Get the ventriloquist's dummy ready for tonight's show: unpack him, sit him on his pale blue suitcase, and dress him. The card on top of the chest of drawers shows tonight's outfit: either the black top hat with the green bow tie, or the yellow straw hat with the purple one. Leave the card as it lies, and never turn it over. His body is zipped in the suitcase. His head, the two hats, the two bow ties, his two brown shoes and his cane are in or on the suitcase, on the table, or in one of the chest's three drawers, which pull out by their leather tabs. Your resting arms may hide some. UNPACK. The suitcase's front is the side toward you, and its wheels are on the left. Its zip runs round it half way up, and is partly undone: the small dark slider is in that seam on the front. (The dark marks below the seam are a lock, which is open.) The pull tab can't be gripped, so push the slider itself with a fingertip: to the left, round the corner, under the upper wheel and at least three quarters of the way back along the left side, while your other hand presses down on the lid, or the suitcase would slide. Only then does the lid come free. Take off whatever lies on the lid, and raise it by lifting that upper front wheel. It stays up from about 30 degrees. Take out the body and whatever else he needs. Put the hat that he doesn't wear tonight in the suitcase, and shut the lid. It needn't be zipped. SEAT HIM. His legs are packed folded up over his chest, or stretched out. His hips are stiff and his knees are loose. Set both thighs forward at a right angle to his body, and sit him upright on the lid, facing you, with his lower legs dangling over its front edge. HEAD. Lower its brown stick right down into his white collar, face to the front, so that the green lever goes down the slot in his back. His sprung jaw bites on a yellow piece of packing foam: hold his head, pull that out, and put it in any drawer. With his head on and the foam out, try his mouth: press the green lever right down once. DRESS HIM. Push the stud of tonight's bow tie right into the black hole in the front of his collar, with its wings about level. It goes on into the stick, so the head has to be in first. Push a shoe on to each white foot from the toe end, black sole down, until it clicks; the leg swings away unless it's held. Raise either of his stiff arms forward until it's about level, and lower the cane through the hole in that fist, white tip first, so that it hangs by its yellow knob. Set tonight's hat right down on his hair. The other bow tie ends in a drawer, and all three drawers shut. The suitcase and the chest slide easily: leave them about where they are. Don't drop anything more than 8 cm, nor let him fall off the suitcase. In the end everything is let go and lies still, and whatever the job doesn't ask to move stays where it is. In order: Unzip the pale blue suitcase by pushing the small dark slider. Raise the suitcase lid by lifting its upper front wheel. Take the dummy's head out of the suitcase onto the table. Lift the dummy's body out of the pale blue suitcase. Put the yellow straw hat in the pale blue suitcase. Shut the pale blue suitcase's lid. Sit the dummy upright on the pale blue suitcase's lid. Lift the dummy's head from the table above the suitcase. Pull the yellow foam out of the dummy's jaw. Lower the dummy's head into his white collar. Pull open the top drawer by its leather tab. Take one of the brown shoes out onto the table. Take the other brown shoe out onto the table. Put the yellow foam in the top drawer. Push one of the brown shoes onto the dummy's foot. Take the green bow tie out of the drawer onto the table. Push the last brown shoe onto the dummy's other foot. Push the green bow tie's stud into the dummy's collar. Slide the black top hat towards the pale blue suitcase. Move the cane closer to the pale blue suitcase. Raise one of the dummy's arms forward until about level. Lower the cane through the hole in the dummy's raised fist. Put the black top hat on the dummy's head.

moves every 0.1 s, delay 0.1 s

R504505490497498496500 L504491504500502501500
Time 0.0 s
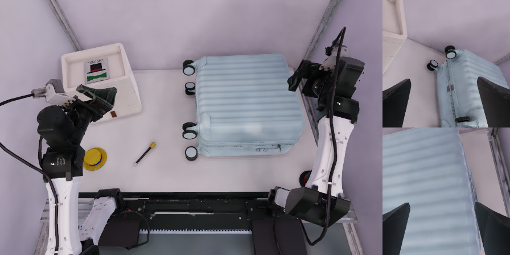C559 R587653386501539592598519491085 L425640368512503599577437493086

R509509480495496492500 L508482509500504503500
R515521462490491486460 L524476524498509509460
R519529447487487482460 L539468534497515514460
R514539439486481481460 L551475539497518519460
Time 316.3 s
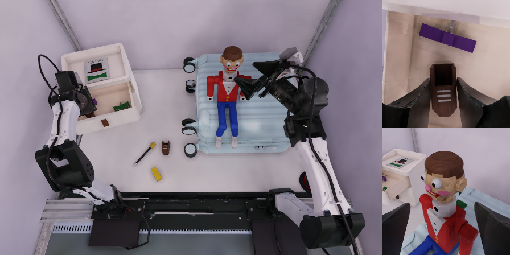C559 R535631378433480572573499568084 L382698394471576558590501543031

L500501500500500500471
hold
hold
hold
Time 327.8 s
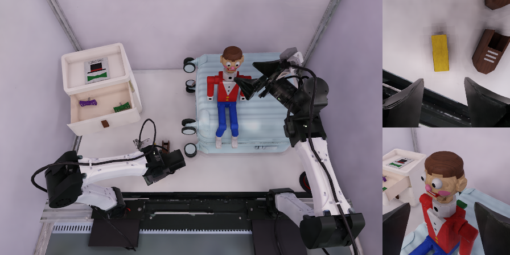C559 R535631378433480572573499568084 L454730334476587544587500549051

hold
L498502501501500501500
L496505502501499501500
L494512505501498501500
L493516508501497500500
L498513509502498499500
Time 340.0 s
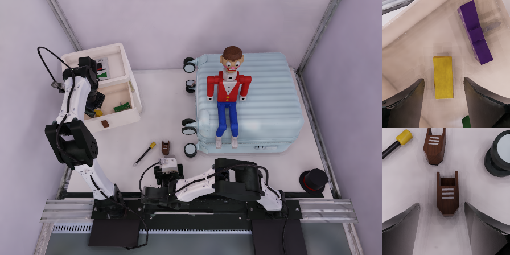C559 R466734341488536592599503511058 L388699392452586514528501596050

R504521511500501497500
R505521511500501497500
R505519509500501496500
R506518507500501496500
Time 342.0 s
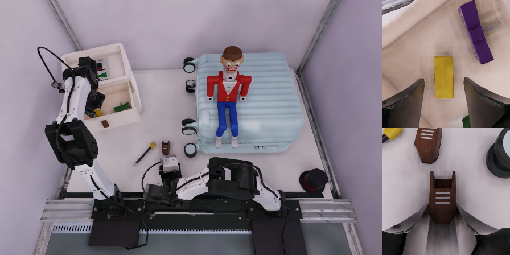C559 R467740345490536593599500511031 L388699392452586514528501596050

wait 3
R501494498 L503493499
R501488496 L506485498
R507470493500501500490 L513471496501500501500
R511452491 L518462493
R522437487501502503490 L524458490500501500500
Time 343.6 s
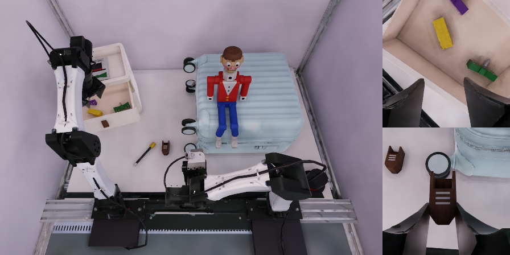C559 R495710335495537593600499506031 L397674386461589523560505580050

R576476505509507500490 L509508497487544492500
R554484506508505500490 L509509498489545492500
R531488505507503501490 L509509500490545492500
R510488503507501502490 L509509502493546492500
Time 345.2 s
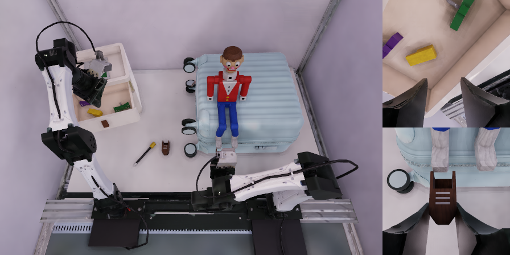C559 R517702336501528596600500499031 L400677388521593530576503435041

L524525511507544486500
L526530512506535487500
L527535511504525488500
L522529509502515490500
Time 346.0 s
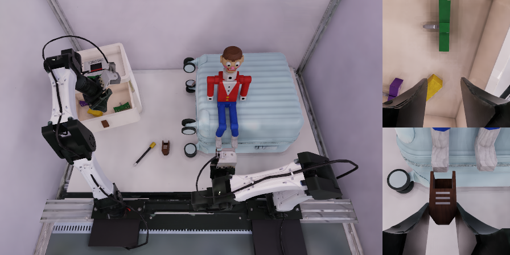C559 R517702336501528596600500499031 L404688391538590522547501412041

L515502502503504492500
L513501501502503493500
L510499501502502495500
L507496501502501497500
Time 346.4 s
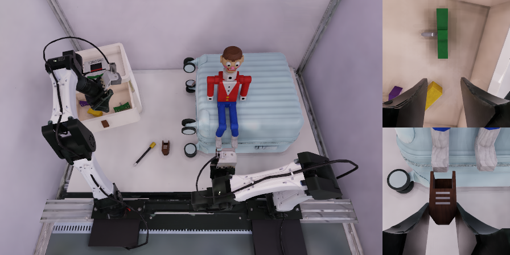C559 R517702336501528596600500499031 L407689392543588522545500411041

L505497500
L503499499
hold
L499502499
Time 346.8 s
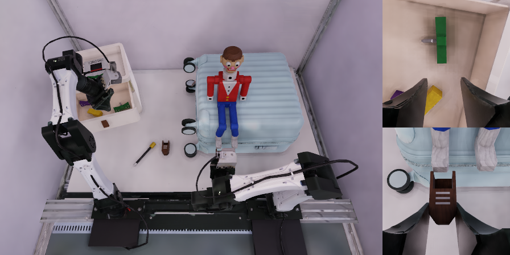C559 R517702336501528596600500499031 L408688392545586523544501410041

L498502499
L498501499
L498501500
L498501500
L498501500
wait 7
R498498500497501500490
R497496500495501500490
R496493500492501500490
R495491500491501500490
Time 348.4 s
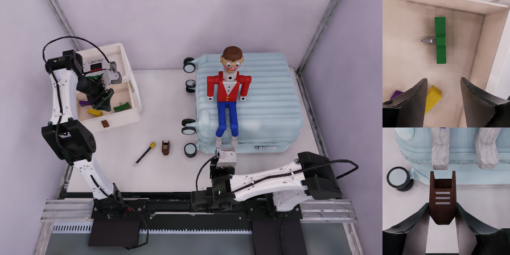C559 R516702335501532595600500499031 L408688392545586523544501410041

R497493501493501500490
R498496502496501499490
R499499502
R499499502
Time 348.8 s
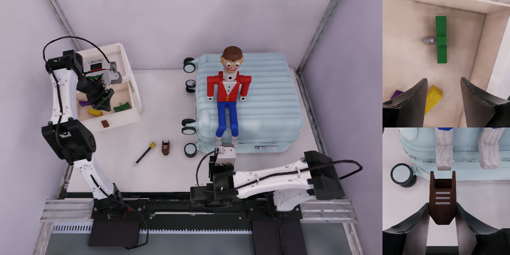C559 R515701335501537593600501499031 L408688392544587523544501410041

R499498502
R499498503
R499498503
R500499502
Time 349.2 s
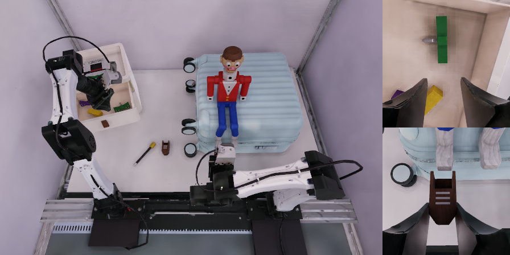C559 R515701335501537593600501498031 L408688392544587523544501410041

hold
hold
hold
hold
hold
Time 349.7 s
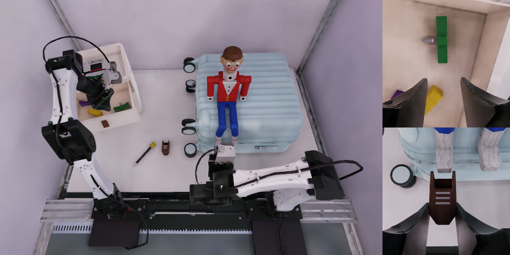C559 R515700336501537593600501498031 L408688392544587523544501410041

R500501501
R501501503
R501501504
R502502505
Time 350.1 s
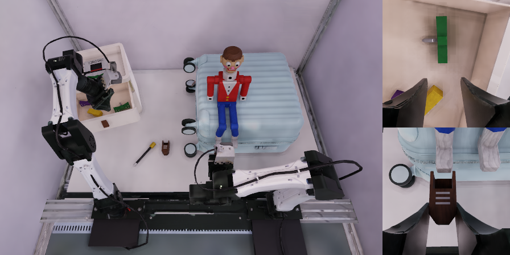C559 R515700336502537593600499498031 L408688392544587523544501410041

R502502505500499500490
R503502506
R504502506
R500500500500500500490
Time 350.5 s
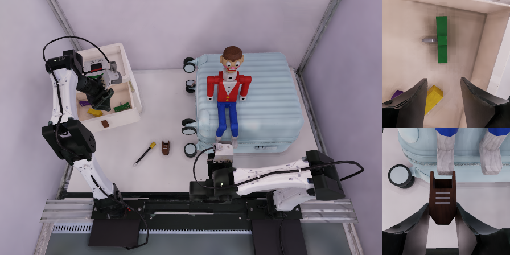C559 R515701337502538592600498499031 L408688392544587523544501410041

R500500500500500500490
hold
hold
hold
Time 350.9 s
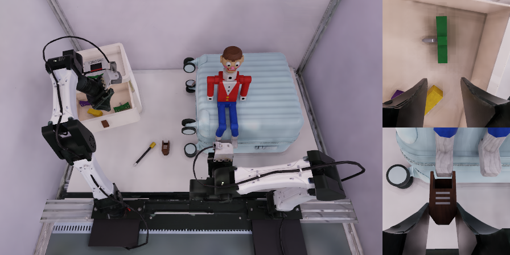C559 R515701337502539592600497499031 L408688392544587523544501410041

hold
R500500500500500500490
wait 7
R500501500501500501490
R501502500
R501502500502501502490
R502502502502501502490
R502502503502501502490
R502502505
R502502506
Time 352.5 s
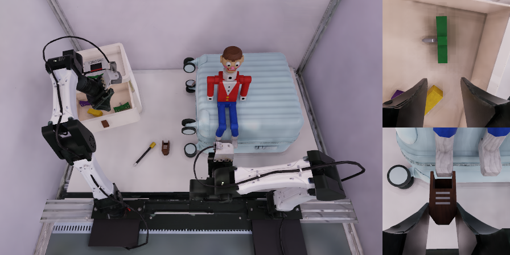C559 R515701337502539592600498498031 L408688392544587523544501410041

R502502508
R502501509
R501500508
R501500506
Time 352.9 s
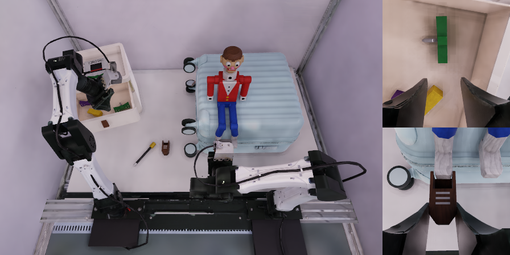C559 R515701339502538592600499498031 L408688392544587523544501410041

R502501504
R502501503
R503501503
R503501503
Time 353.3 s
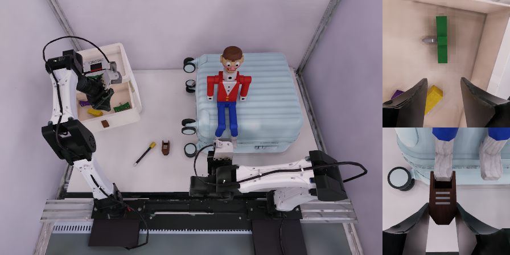C559 R515701339502538592600499499031 L408688392544587523544501410041

R503500503
R502499502
R502498502
R502499501
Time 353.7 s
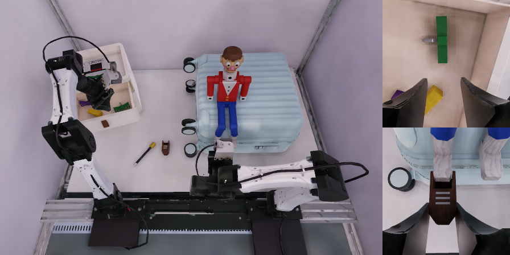C559 R515702339501538592600500499031 L408688392544587523544501410041

R502499501
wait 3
R501498500
R501497500
R500495499499501499490
R499493499498501500490
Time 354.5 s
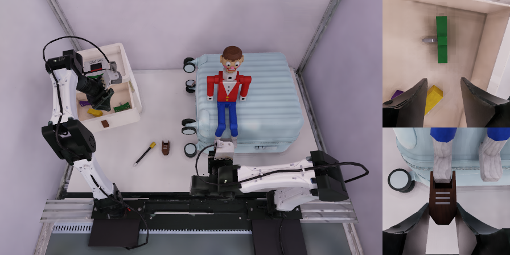C559 R515702340502537593600500499031 L408688392544587523544501410041

R498492499
R497491499
R497492499
R497492499498501501490
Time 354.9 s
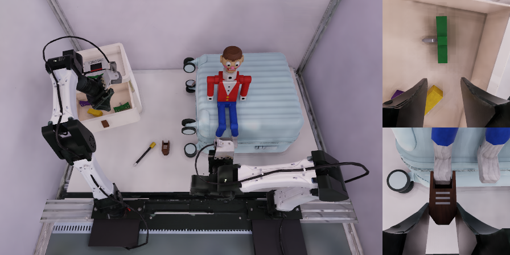C559 R516700340502537593600498498031 L408688392544587523544501410041

R497494499498501502490
R496495499498501502490
R496497498498501502490
R496497498498501502490
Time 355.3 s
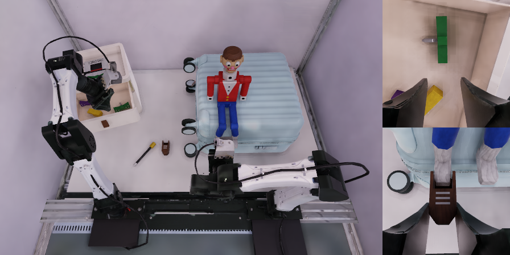C559 R516699340503537593600498498031 L408688392544587523544501410041

R496498499498501502490
R496499499
R496500499
R497501499
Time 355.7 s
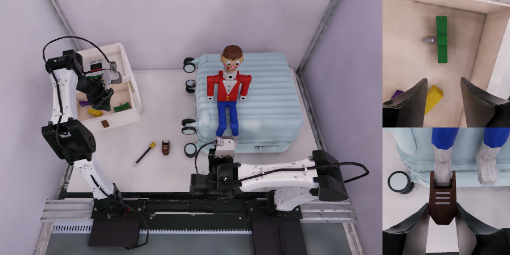C559 R516698340503538592600498497031 L408688392544587523544501410041

R497501499
hold
hold
hold
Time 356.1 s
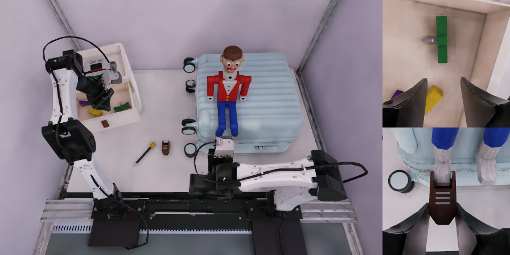C559 R515698339503539592600499497031 L408688392544587523544501410041

R499500501
R500500502
R500500505
R500499507
R500499509501498500490
R501499509
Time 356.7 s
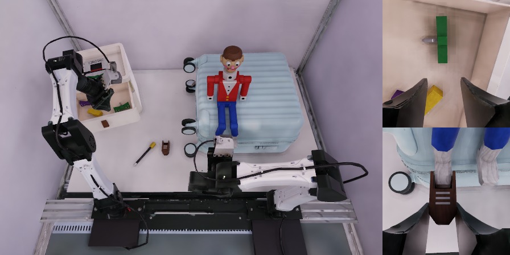C559 R515698341504539592600499496031 L408688392544587523544501410041

R502499507
R502500508
R502501509
R502500509
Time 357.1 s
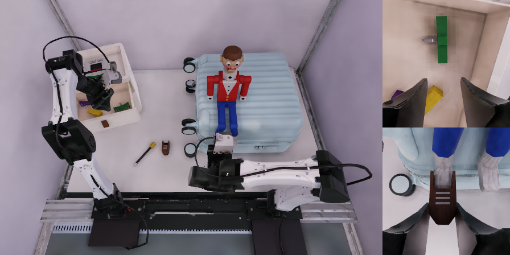C559 R515698343503540592600499497031 L408688392544587523544501410041

R501500509
R501501509
R501501509
R500501509
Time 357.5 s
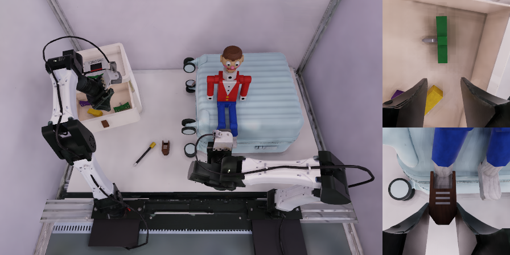C559 R515698346503539592600499497031 L408688392544587523544501410041

R500501509
R500501509
R499501509
R499502509
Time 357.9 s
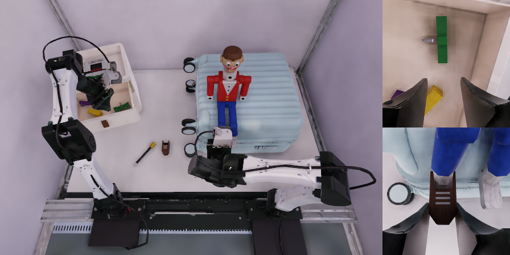C559 R515698349503539592600498497031 L408688392544587523544501410041

R498502509
R498502507
R498502505
R500500500500500500490
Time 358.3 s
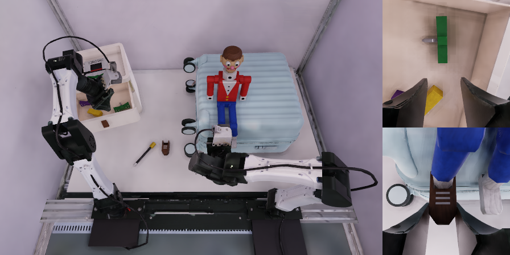C559 R515698350503540592600497498031 L408688392544587523544501410041

hold
hold
hold
hold
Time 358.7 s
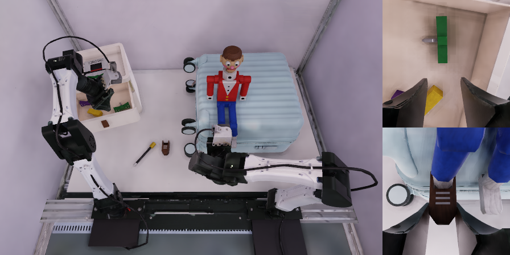C559 R515698350503540592600497498031 L408688392544587523544501410041

hold
R500500501500500500515
R500500501500500500515
R500500501500500500515
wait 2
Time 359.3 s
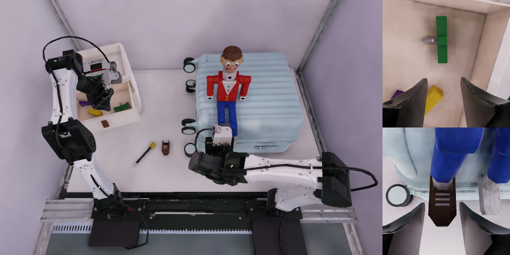C559 R515698350503540592600497498045 L408688392544587523544501410041

hold
hold
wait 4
L502503501
L504506502
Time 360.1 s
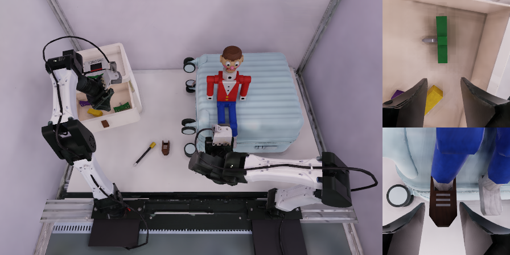C559 R515698350503540592600498498045 L408688392544587523544501410041

L507512504
L511518505
L510517505
L510515505
L508512506
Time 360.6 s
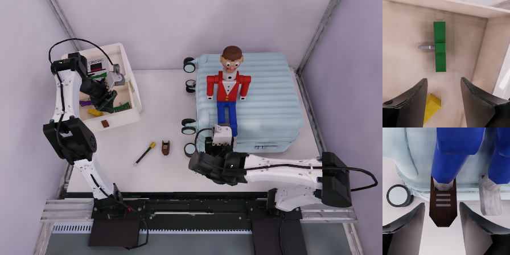C559 R515698350503540592600498498045 L410693393545587521545499410041

L508514505
L507508503
L506505503503501501500
L505504503503501501500
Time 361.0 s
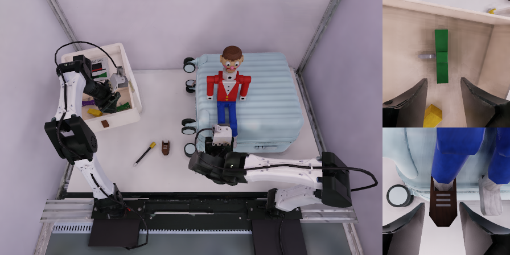C559 R515698350503540592600498498045 L411697394545587521545498411041

L506505502503501501500
L507507501
L507507501
L506503501503501501500
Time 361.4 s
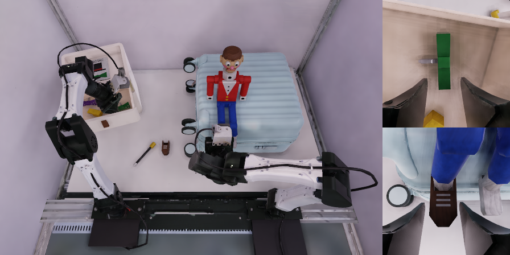C559 R515698350503540592600498498045 L412699395545587521544498410041

L504500501503501501500
L503498500503501501500
L503498499
L503498498
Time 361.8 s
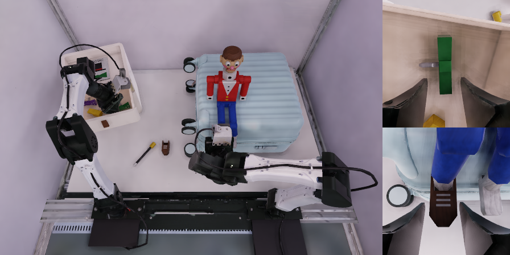C559 R515698350503540592600498498045 L413700396545587521544499410041

L504498498
L503497498
L502498500
hold
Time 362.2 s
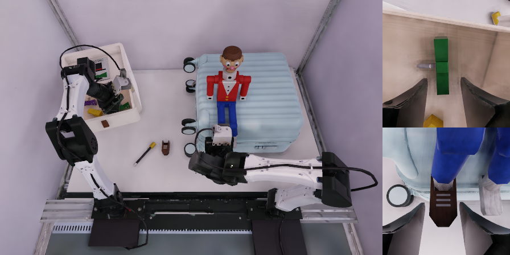C559 R515698350503540592600498498045 L413700395545586522544500410041

hold
L499502499
hold
hold
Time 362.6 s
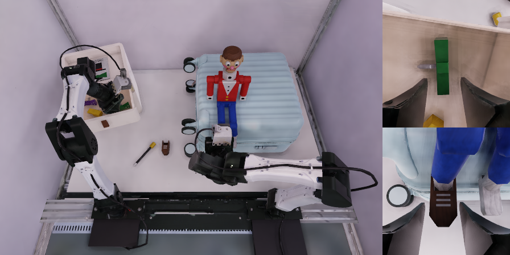C559 R515698350503540592600498498045 L414700395545586523543501410041

L499501499499500500460
L499501499499500500460
L500501499499500500475
L500501499499500500487
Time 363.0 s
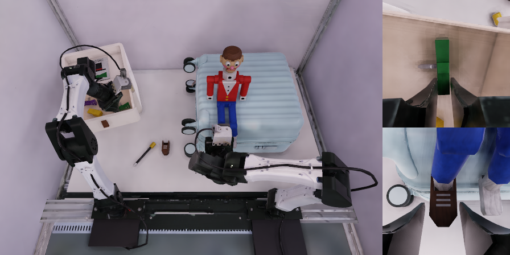C559 R515698350503540592600498498045 L414700395545586523543501410014

L500501499499500500487
L500501500499500500487
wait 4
R500500494 L498494499
R500499489 L497487499500499501490
R501499480 L494473498
R500498473 L492461499503499501490
R488485479502500500513 L490454492503496500490
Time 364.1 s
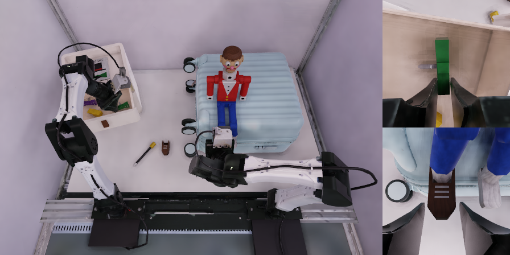C559 R515699345501542591600497500045 L413693395544587523544502410014

R478473488504501501513 L489454482502494499490
R468474500505501502509 L488462469501490498490
R463482505506501502500 L488466460502486498490
R461492507505500500500 L491465454504484498490
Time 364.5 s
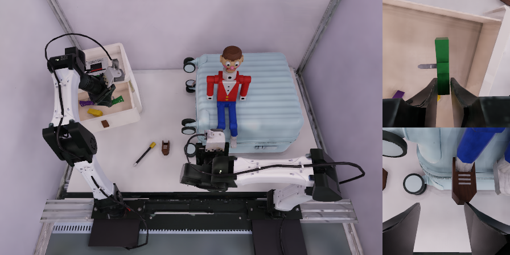C559 R507694343500541591600500500058 L410684391543586527548503412014

R469495505505500500500 L495473463504487498490
R465497507505499502500 L494484464503486498490
R462499508505499502500 L492498464501484498490
R455502509505499502500 L490504458501482498490
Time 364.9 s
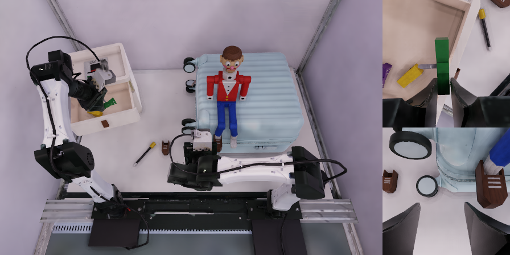C559 R497696344500540591600499500058 L409676378540585535559506420014

R462502508505500501500 L490498471504485500490
R465505509505500501500 L491501476506486501490
R465507510505500502500 L492512478505486500490
R459510512505500502500 L490524472503484500490
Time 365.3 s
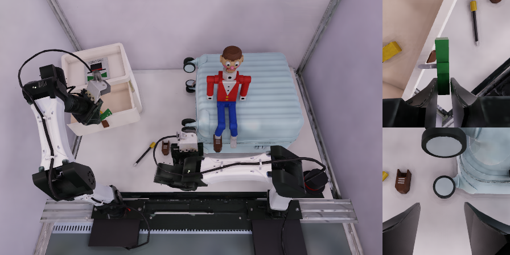C559 R485701346499540592600499502058 L408678364535585540571504430014

R467508510504500502500 L490517480504486501490
R469511511504501502500 L491518486505488502490
R470513512504501502500 L491524490505488501490
R464517514504501503500 L491536487502487500490
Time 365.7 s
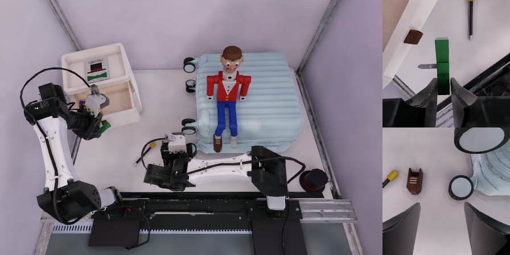C559 R476707348498539592600499502058 L407685355530585544579504439014

R471515512504501502500 L490527492503489501490
R473518512504501501500 L491527496504491502490
R473518513504501502500 L491530499504492502490
R469522516504501503500 L491540495502491501490
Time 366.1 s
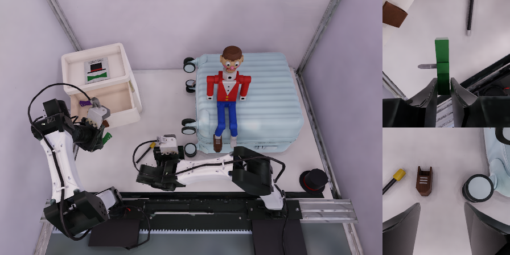C559 R468715351498539592600499502058 L406696349527585545584502446014

R476519514504501502500 L491531499503493502490
R480521515503502501500 L490530502504494502490
R480522517503502502500 L490533504504494503490
R478526520503503503500 L491541501503494502490
